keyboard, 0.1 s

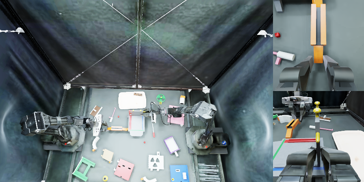R 58 1169 384, -94 33 2, 3 3 100, 6. L -189 1207 282, 49 87 -3, -4 0 -100, 18. Camera 1254, 2 90 44, 100 -2 0

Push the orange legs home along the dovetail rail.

R> x6 L> f2 x18
